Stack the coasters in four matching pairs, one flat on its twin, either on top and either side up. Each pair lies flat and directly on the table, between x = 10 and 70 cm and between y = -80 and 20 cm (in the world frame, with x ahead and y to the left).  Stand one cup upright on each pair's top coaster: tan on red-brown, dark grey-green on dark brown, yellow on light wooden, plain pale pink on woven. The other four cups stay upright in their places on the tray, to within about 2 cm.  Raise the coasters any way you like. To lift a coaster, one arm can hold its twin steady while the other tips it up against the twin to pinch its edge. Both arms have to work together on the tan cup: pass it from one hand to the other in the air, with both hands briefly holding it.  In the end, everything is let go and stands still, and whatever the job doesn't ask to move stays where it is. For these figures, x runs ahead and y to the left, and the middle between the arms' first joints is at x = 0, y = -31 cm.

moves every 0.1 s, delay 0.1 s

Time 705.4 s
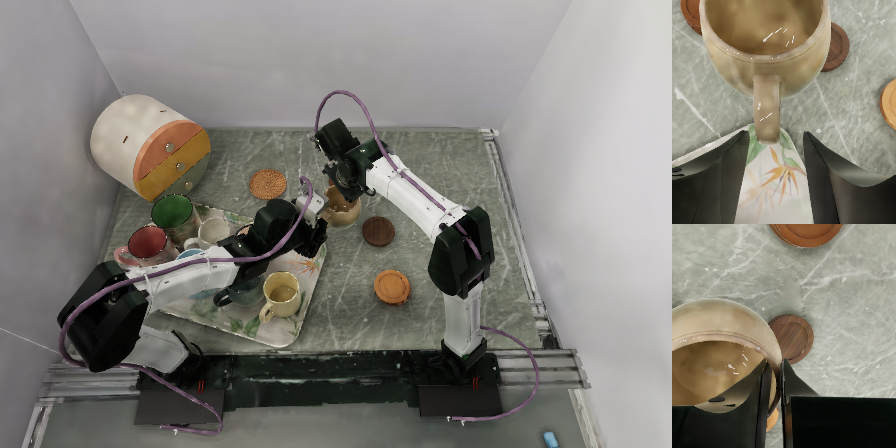C559 R516699388498586552580471552006 L496703365562543565573500431043

L500504508501497500500
L499502506501497500500
L497499505501497500500
L497498505502497500500
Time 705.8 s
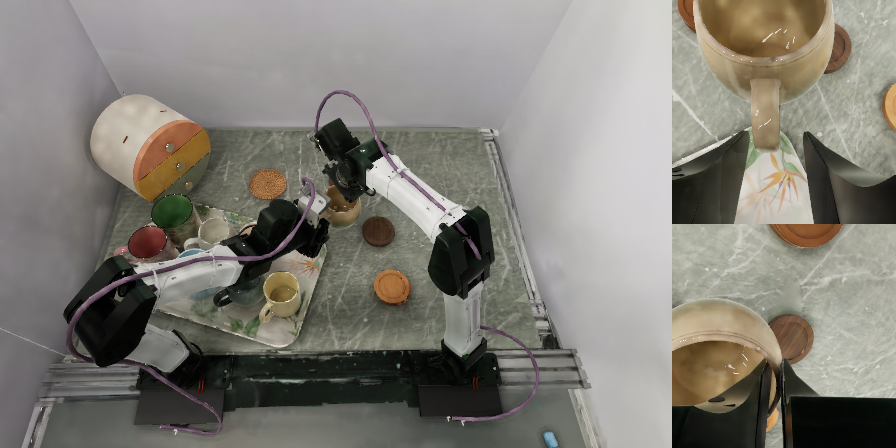C559 R516699388498586552580471552006 L497705365562543565573499432043

L496498504502497501500
L496499504501497501500
L497499503
L498499502
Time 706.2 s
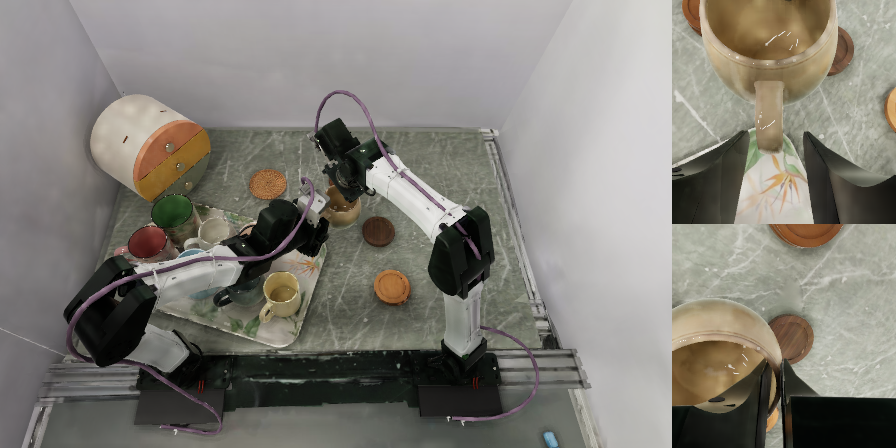C559 R516699388498586552580471552006 L497705366561543567574500433043

L499499501
hold
hold
hold
